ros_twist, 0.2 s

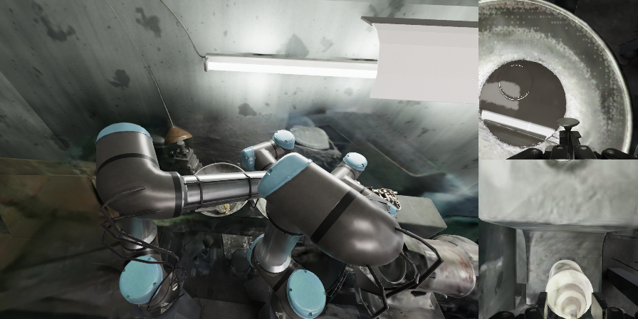R 388 -446 31, 0 0 -100, -100 0 0, 47. L 398 -174 103, -1 0 -100, -26 96 0, 5. Camera -122 -42 847, 68 3 -73, 7 -100 2

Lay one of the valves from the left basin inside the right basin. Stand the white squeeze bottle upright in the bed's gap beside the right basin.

right_twist: {linear: {x: 0.000, y: 0.002, z: 0.096}, angular: {x: 0.00, y: 0.00, z: 0.00}}
right_gripper: {position: 0.055}
left_twist: {linear: {x: -0.036, y: -0.096, z: -0.185}, angular: {x: 0.01, y: 0.02, z: -0.13}}
left_gripper: {position: 0.000}
